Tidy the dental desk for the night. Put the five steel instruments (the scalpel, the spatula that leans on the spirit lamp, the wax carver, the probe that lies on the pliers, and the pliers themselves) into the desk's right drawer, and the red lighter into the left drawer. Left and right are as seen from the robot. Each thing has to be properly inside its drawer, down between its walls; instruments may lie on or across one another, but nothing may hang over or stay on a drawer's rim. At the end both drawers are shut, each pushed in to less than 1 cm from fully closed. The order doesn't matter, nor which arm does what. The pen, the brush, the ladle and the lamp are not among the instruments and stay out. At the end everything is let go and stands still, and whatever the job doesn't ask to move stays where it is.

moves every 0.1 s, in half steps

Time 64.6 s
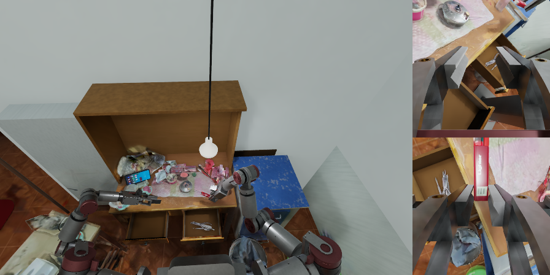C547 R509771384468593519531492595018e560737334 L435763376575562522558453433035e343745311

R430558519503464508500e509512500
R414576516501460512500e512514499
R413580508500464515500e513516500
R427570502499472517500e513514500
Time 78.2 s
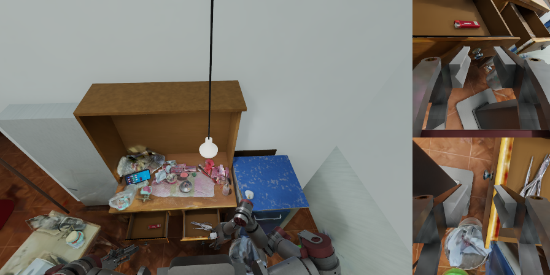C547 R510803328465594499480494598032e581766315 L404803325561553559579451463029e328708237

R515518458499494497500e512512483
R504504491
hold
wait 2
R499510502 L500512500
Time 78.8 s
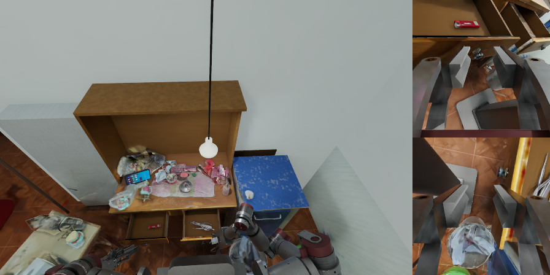C547 R511805325466594498479494597032e583767313 L404804325561554559579451463029e328709237

R498524504 L499522502
R501528503 L500526504
R503528503 L500526504
R501530503 L500526504e513530491
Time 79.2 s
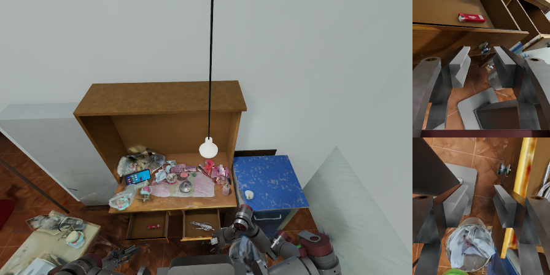C547 R511810326466594498478494597032e586769312 L403810325560554559579451464029e329713237

R502520501 L500516504e512520488
R501508512503502499500e510500511 L500504515
R500504524507504499500e510498516 L500500524
R499502530511504501500 L500500529
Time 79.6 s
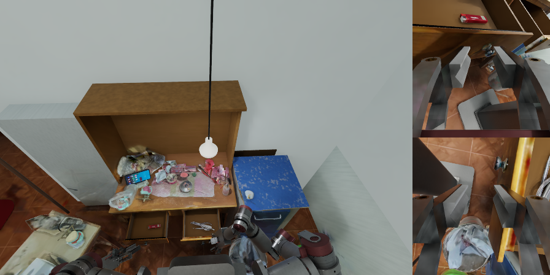C547 R511812329466594501480491598032e588769313 L404811329561553559579451463029e329716238

R497502530511504501500 L498500528
R497504530509504500500 L497500530
R497504530509504500500 L499500530
R500502520506502501500 L500500520
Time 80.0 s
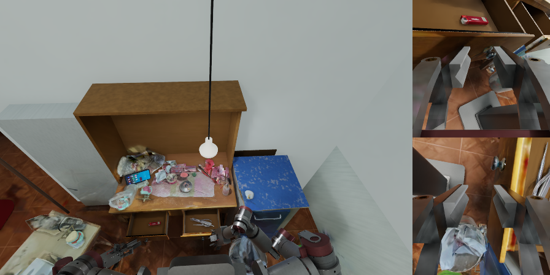C547 R510813334466594508483485597032e589769313 L404811334561553559579451463029e326718243

R500502520506502501500 L498498519
R499502526509502500500 L497500525
R498502528511502501500 L498500528
R499504530511504501500 L497498530
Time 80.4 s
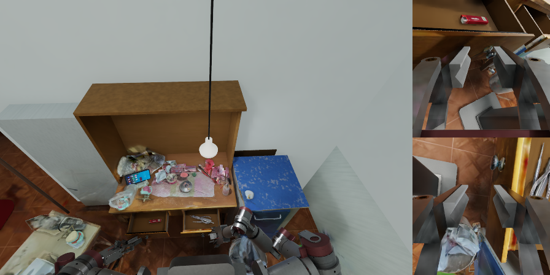C547 R510814339466593515484479596032e590769314 L403811338561553559579451463029e325719248

R499504530509504500500 L497498530
R497502530509504500500 L499500530
R500502520506502501500 L500500520
R500502520506502501500 L500498520
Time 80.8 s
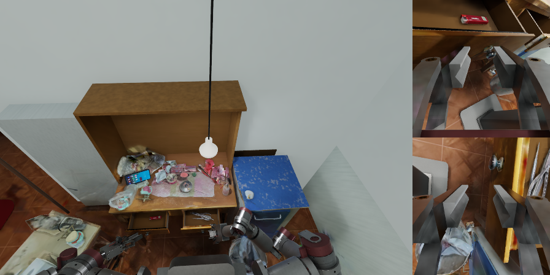C547 R509814345466592521487473595032e590769314 L403811343561553559579451463029e323720253

R499504526508504502500 L500500524
R497502530511504501500 L497500530
R497502530511504501500 L497498530
R498504528509504500500 L497498530
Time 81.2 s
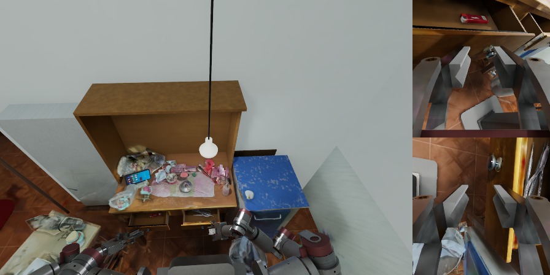C547 R509815350466590528490466594032e591769314 L403812348561553558579450463029e322721257

R500504529509502500500 L497500530
R500502520506502501500 L499498522
R499502522506502501500 L499498522
R499502526509502500500 L499500526
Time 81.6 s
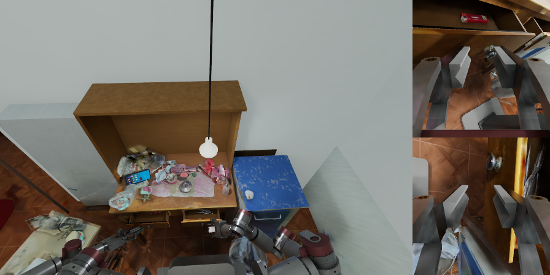C547 R508815355466588534491461592032e592769314 L403812353561553558579450463029e321722262

R500502529511504501500 L497498530
R499504530511504501500 L497498530
R497504530509504500500 L497498530
R498502528509504500500 L499498530
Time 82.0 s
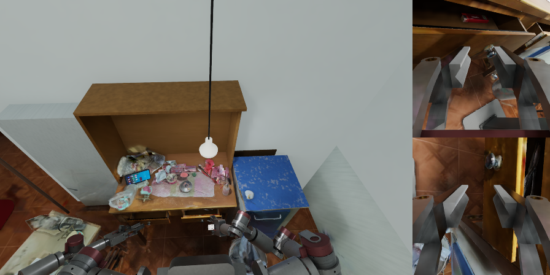C547 R508816361467585541494455589032e593770314 L403812359561553558579450463029e321722267

R500500520506502501500 L499498522
R499502522506502501500 L499498522
R498504528509502500500 L499500526
R497502530511504501500 L497498530
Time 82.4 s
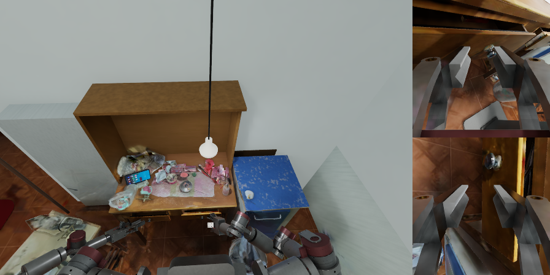C547 R508817367468582547496450586032e593770314 L402812363561553558579450463029e321723271

R497502530511504501500 L497496530
R498502528509502500500 L499498530
R498502528509504500500 L499498530
R499502522506504501500 L499496522
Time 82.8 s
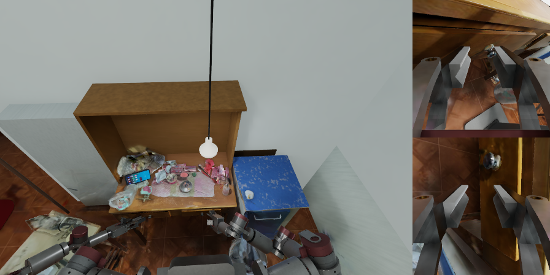C547 R507817372469579553498444583032e593770314 L402812369561553558579450463029e321723275

R502498496 L500496500
R503496479 L501496478
R501498483 L501498478e501500474
R503466469 L492472465
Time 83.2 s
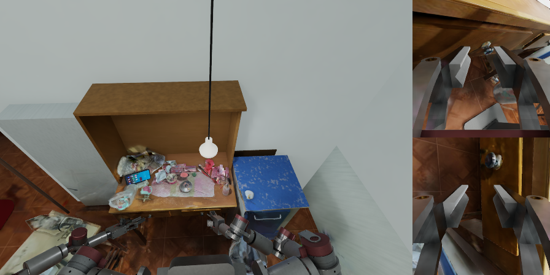C547 R508815370469578554499443582032e593770313 L402809366561553559579450463029e320721272

R509430451 L486440449
R509418447 L480436438
R508418449 L479436435
R508418449 L479438435
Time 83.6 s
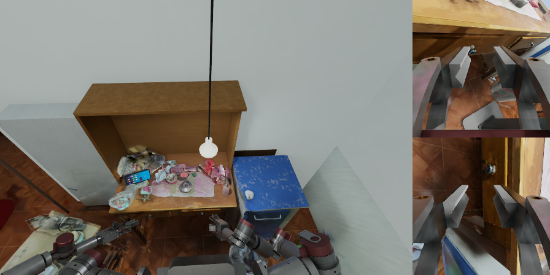C547 R511799358470579554499444583032e587769312 L398794356561552560579451462029e318707262

R508418449 L479438435
R503452470 L486470458
R495486491 L493502481
hold
